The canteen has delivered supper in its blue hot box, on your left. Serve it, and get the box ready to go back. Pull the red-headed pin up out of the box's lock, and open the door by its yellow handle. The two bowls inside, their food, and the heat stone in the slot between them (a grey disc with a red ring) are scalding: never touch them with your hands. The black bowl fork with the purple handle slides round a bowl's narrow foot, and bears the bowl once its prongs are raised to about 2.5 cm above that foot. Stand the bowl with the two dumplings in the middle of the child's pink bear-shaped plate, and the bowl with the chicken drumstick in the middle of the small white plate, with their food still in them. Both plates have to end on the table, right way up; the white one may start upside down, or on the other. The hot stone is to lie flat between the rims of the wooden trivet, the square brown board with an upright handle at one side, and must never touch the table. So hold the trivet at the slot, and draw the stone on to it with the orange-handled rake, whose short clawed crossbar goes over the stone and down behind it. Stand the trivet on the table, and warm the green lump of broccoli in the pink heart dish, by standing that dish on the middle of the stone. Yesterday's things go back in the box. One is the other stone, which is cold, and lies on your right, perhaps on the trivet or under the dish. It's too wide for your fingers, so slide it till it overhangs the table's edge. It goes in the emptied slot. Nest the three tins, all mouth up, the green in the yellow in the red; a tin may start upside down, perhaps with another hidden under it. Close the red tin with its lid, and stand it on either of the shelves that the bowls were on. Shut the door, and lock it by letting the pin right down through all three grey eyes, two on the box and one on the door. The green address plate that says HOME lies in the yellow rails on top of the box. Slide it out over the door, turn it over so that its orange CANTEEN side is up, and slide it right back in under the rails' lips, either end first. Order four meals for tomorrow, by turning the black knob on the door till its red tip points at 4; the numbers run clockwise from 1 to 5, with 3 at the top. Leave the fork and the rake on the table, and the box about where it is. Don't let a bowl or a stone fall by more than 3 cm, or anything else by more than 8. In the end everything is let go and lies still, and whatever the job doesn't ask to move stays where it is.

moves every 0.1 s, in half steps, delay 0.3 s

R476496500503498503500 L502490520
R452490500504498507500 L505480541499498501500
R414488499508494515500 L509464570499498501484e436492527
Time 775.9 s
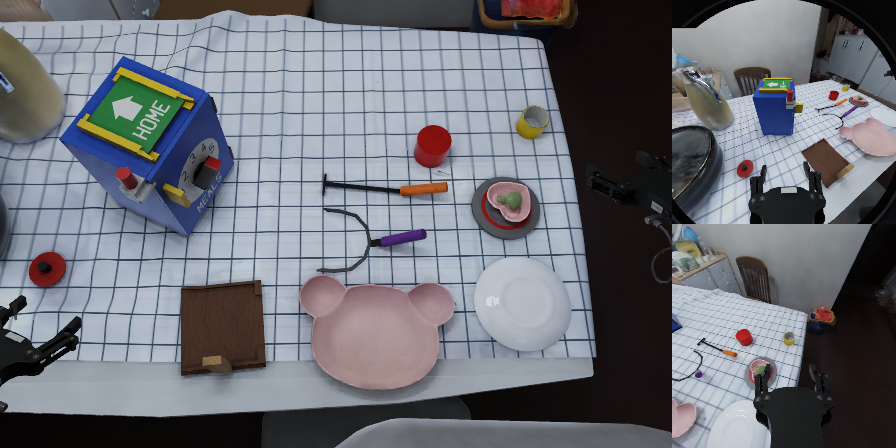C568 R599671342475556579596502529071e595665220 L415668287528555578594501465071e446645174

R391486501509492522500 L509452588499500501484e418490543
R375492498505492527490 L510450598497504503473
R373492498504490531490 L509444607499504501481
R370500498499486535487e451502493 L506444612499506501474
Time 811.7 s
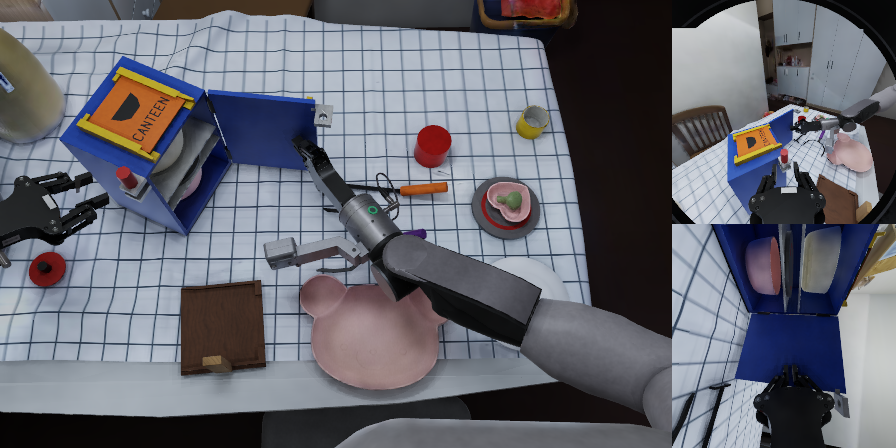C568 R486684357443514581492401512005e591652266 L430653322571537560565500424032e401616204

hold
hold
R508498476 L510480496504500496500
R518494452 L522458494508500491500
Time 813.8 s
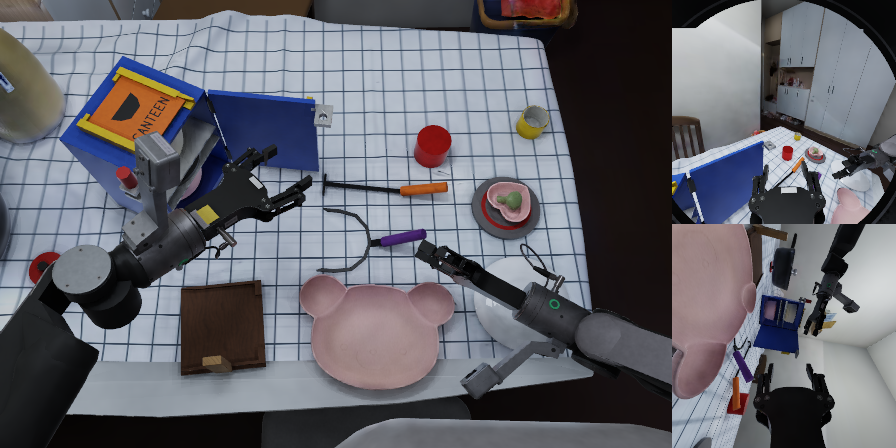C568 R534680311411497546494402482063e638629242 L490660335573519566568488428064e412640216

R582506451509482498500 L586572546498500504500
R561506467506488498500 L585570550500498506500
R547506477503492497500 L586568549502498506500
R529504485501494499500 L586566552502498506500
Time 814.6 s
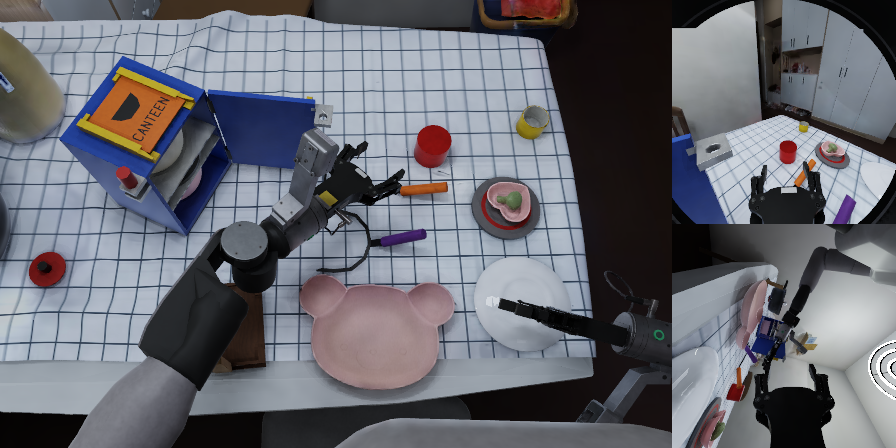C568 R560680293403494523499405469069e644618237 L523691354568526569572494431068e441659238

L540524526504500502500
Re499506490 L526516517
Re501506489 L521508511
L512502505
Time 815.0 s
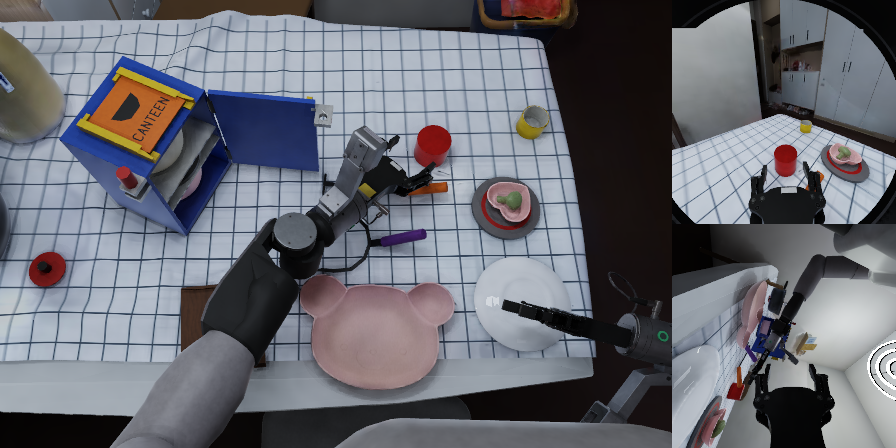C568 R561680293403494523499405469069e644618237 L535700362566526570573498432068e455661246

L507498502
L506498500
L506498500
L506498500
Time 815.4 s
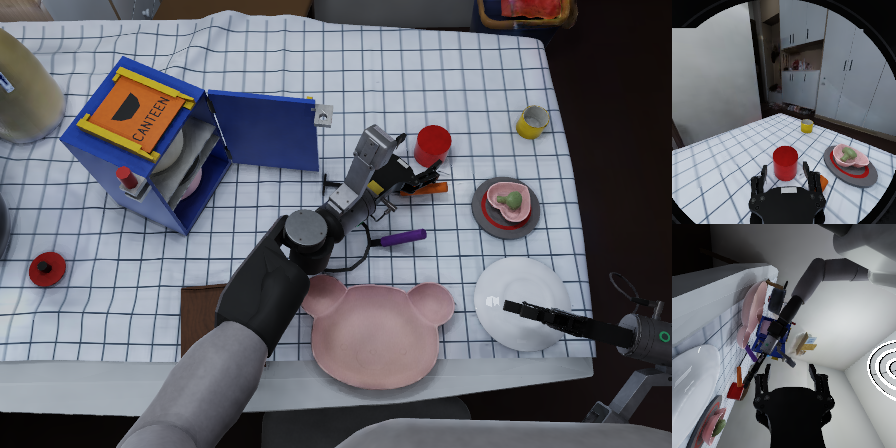C568 R562680292403494523499405469069e644619236 L538702364566526570573499432068e459660249

L506496500
L504496499
L504498499
L504498499
L504498499
L504498499
L504498499
L503498500
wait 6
L516504512
L528508526
L531508529
L527508527
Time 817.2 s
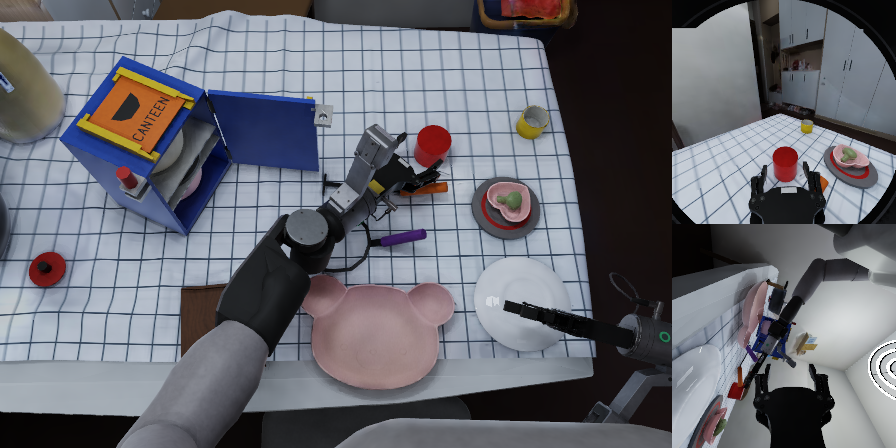C568 R562681292403494523498405469069e644619236 L538702365566526570573499432068e460660250

L520508520
L516506515
L507504507500500500494
L501500501500500500494e497496508
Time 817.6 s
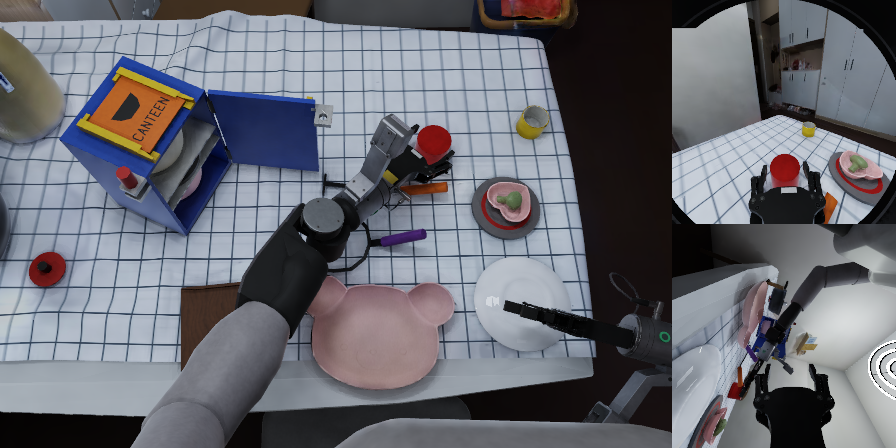C568 R562681292403494523498405469069e644619236 L544703370566525570573499432068e466658256

L500502500500500500489
L496500501501500501489
L496500501500498500489
L496502501500498500489
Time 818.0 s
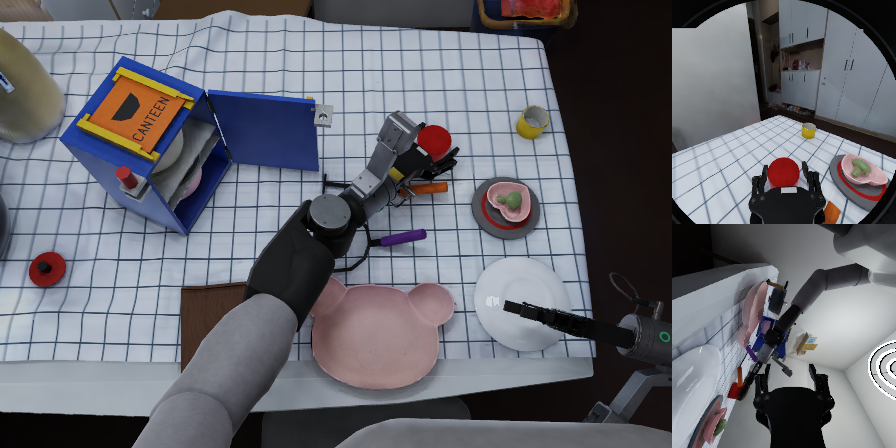C568 R562681292403494523498405469069e644619236 L546704371567525570573499431063e468656258

L499502501500500500494
L499500501500500500494
L497502500500500500494
L499502499500500500504
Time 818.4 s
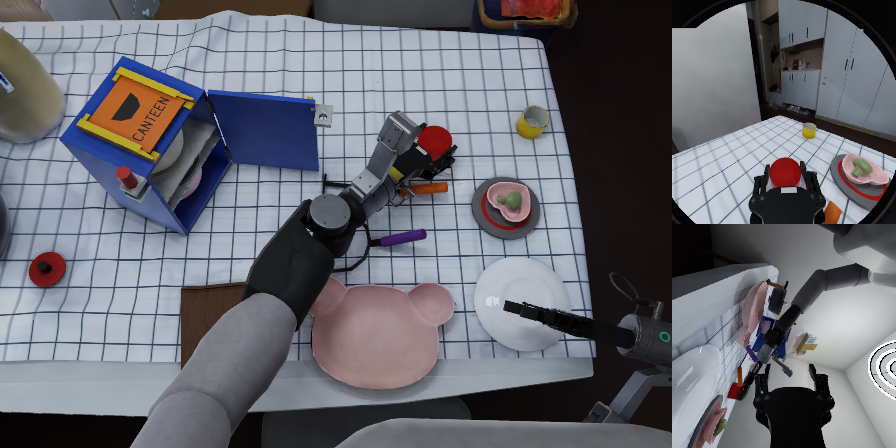C568 R562681292403494523498405469069e644619236 L546704371566525571573500432058e468656258

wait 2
R476498506501498499500 L499474501
R454496511 L499448501
R430488517 L499426501
R418488519 L497424500
R428486516 L496440496500500497500
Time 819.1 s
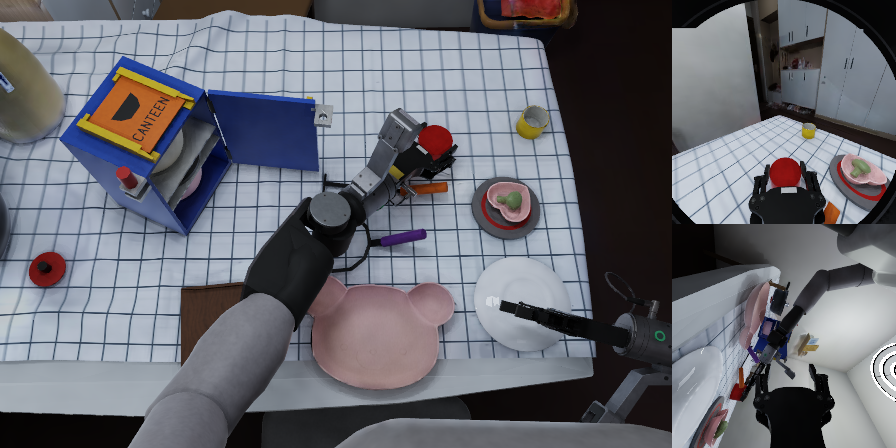C568 R559681293403496523497405469069e644620236 L546701371566526570573500431058e466656258

R447486512 L496458493499500496500
R465490509 L492476470489504491500
R474490507 L490482450481508485500
R488494505 L483480424473512479500
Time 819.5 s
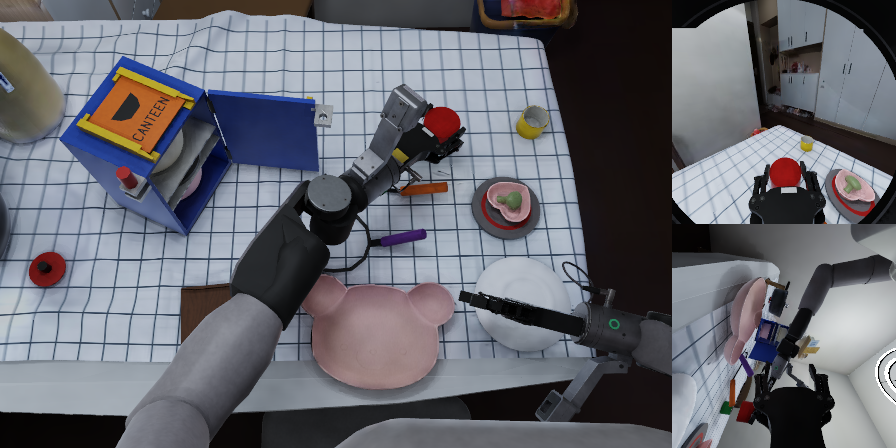C568 R545681296403496523497405469069e642624239 L546688371567526570572499431058e461657255

R496494504 L481476407468514473500
R499496501 L477472402463516471500
R499496501 L477470402461518468500
R500496503 L476470409461518468500
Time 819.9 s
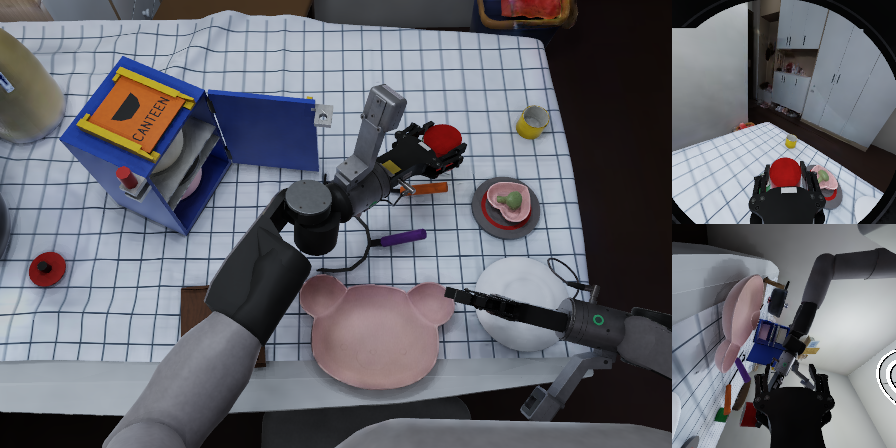C568 R541680297403495522498405469069e641625240 L544684358575527560566478428058e454660249

R500496503 L475476412462516469500
R499496501 L476478419462516469500
R499496501 L478482421461518471500
R499496501 L476490428461518471500
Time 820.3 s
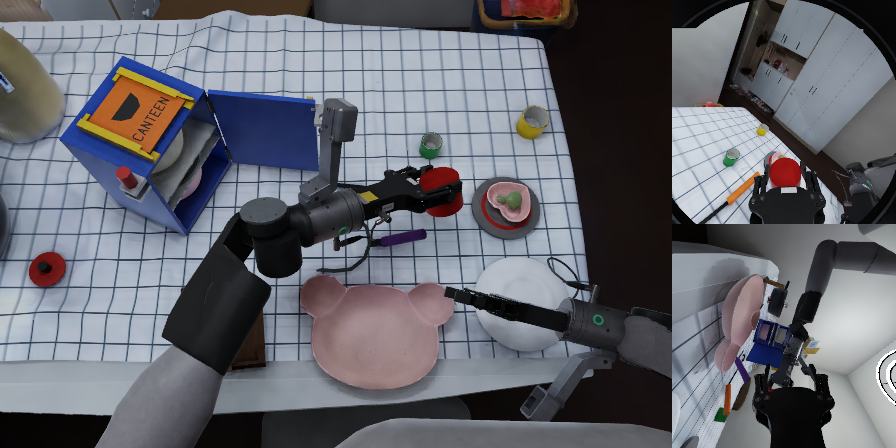C568 R541680297403495522498405469069e641625240 L541678338588523541546443432058e446661238

R500496503 L477494432461518468500
R500496503 L478506442465516472500e497502479
R499496501 L479512452469514477500e497502484
L484510466476510482500
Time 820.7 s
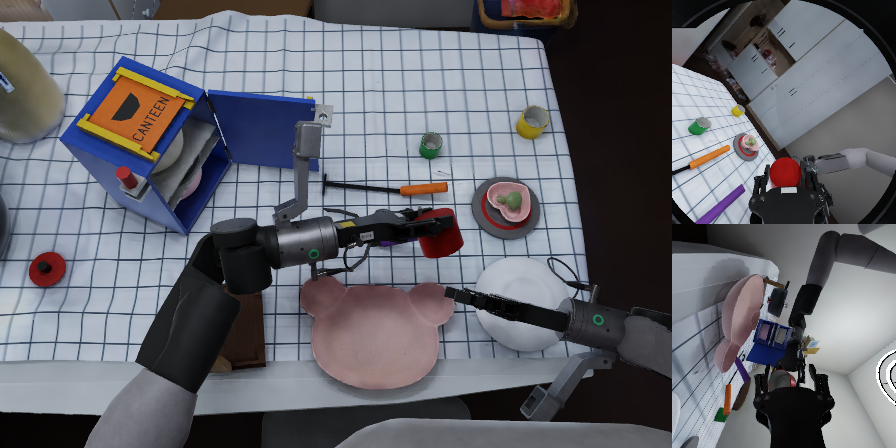C568 R541680297403495522498405469070e641625240 L537673321597510523521418447058e442661232

L489512475481508488500
L494508484488504492500
L496506490490502495500
L496502496495502497500
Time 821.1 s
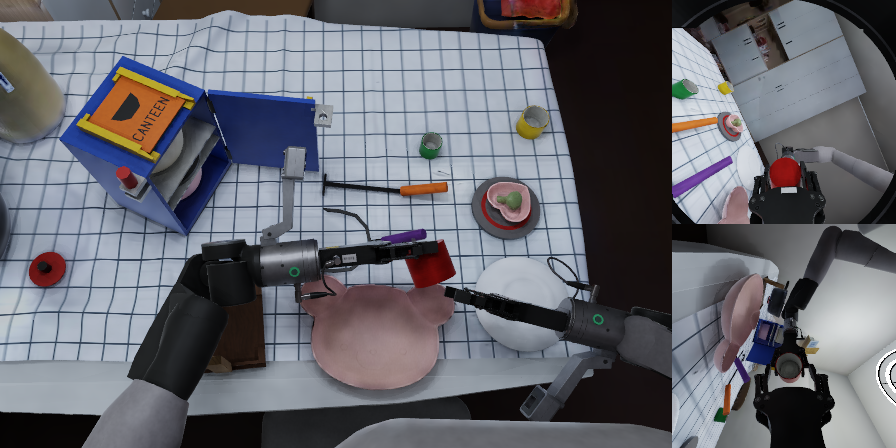C568 R541680297403495522498405469070e641625240 L534675312599498512502407464058e441661229

L496502498e488494505
Le488494505
hold
hold
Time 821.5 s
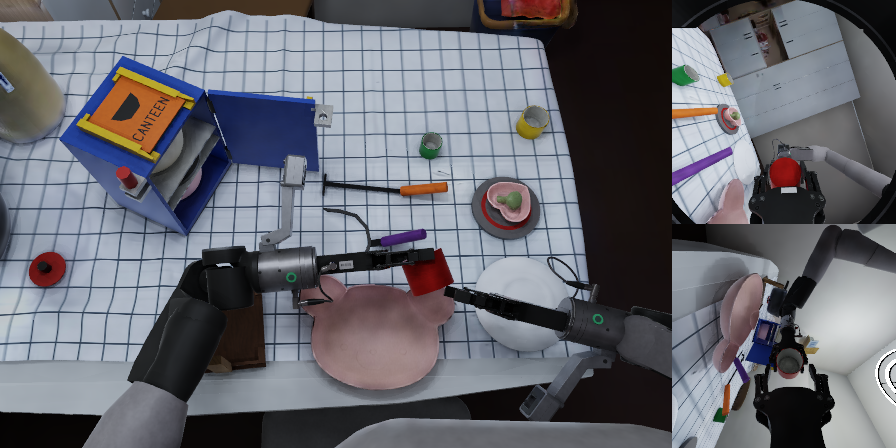C568 R541679297403495522498405469070e641625240 L533676310599495510498405469058e440661229

hold
R484500503500502500500
R468500507499504501500
R463496503
R466498504
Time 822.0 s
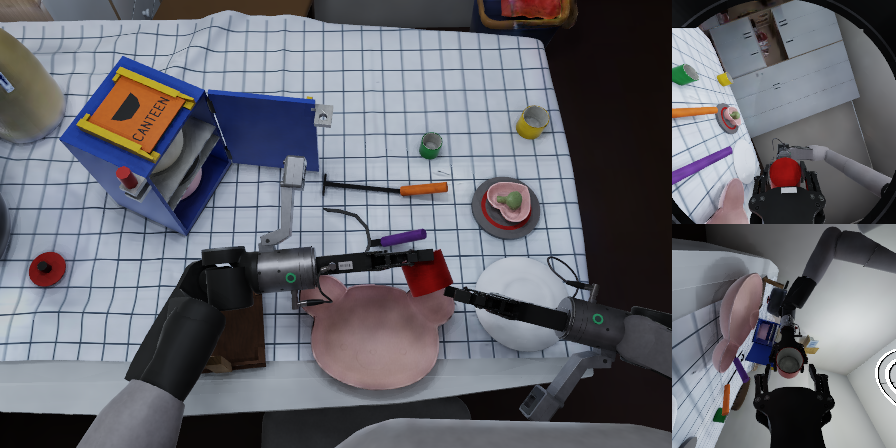C568 R541680298403495523498405468070e641626240 L533676309599495510498405469058e439660229

R474498504
R481496503
R491498502501500501494
R496498501501500501494
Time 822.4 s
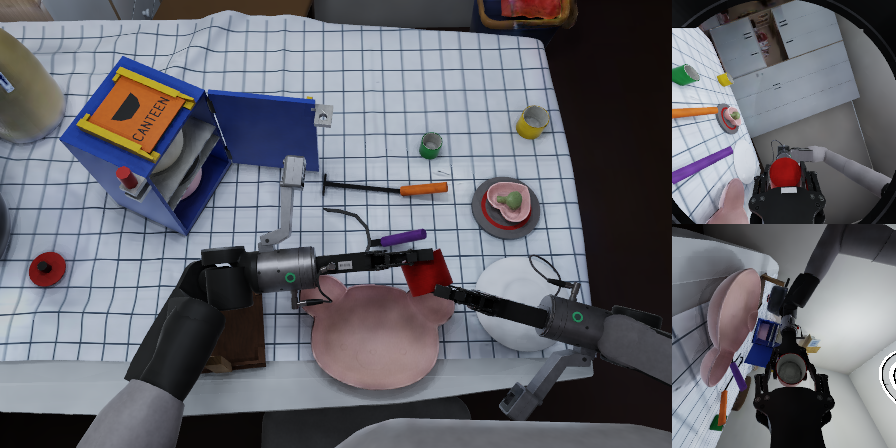C568 R535680299403495524497405469070e639628241 L533676310599495510499405469058e439660229

R500500500500500500489
R500502500500500500489
R500502500500500500489
R500502500500500500489
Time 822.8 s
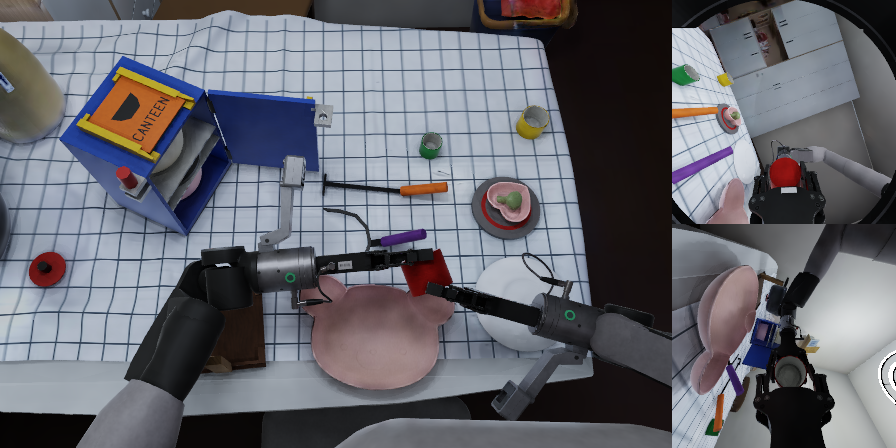C568 R532679299403494524498405469063e638629242 L533676310599495510499405469058e439660229

R500502500500500500494
R500500500500500500494
R501500499500500500494
R501500499500500500504
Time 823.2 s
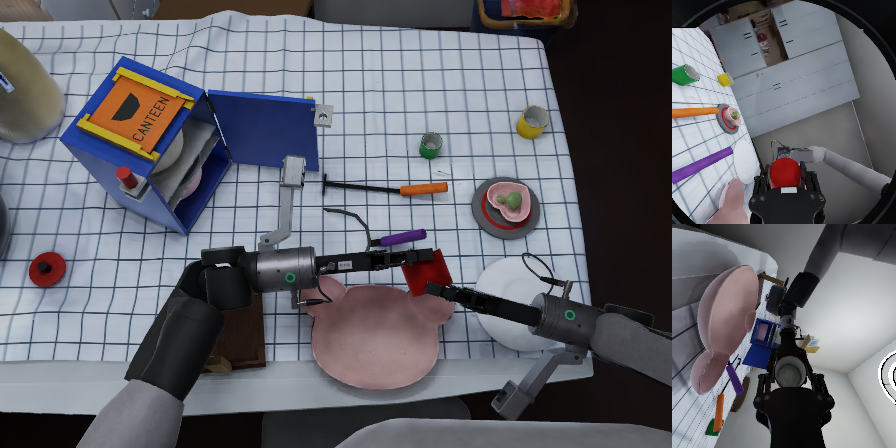C568 R532679299403494524498405469058e638629242 L533676310599495510499405469058e439660229

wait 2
L500500500500500500514
L500500500500500500508
L500500500500500500505
hold
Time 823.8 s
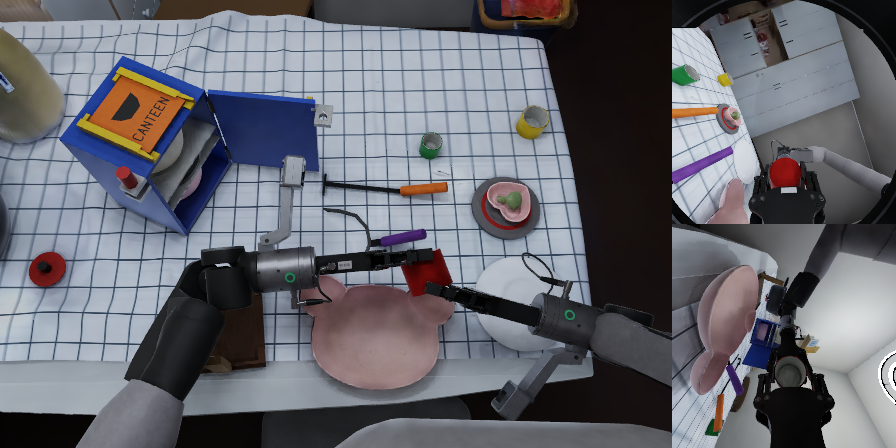C568 R532679299403494524498405469058e638629242 L533676310599495510499405469059e439660229

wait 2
L473502497
L444502494
L434506495
L442506495
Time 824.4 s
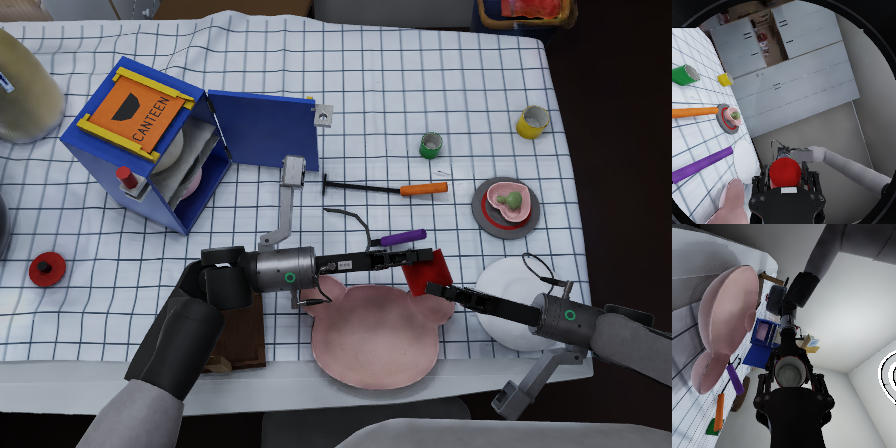C568 R532679299403494525498405469058e638629242 L532676309599495510498405469065e438660229

L459506496
L470508497
L486506496
L496504498
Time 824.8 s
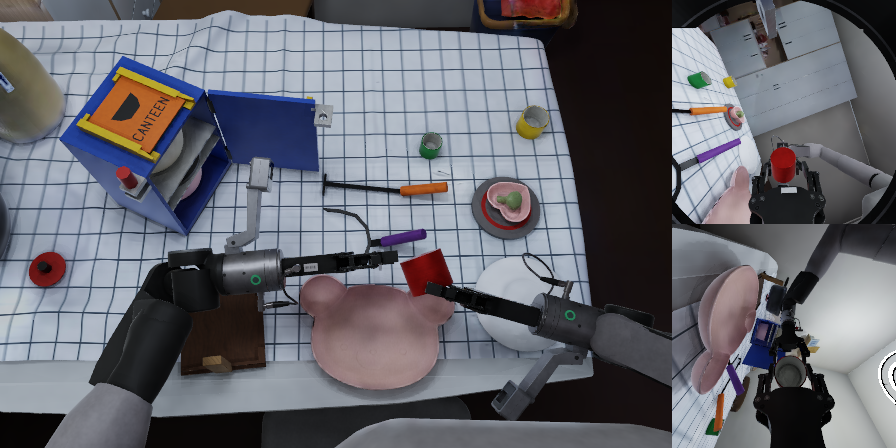C568 R532679299403494524498405469058e638629242 L522676309599495510498405469065e432657228

L499502499
hold
hold
R496498517490504501500 L480488499504496504500
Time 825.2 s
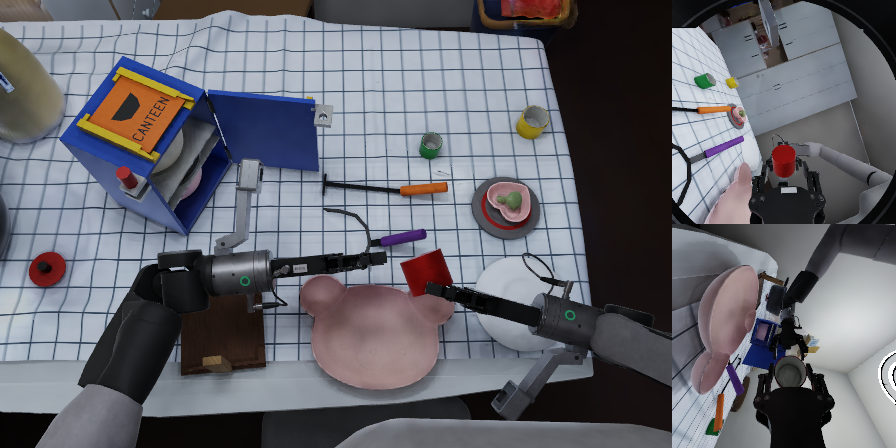C568 R532679299403494524498405469058e638629242 L518676308599495510498405469065e430655227

R493498531479508503500 L462474499509494510500
R489494550466512504500 L432458499514490519500
R484494563457514506500 L412450498518488524500
R482492570456516507500 L395454497521490527494
R480496571453516507500 L390462496521490530494
R479496572451516508500 L384474499521492532490
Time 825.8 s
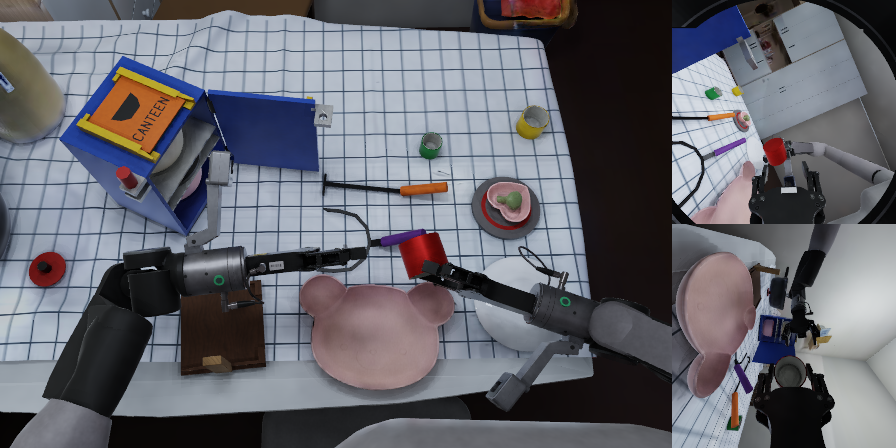C568 R531679307406498533498401490058e638629243 L508670309599504516510408462065e423651222

R479498572451516508500 L381484499522494534492e437412468
R480502571450516507500 L380498497522494534491e447414470
R482508573450516507500 L378510496519496534494
R482510573453516507500e473524524 L380524494517496531492
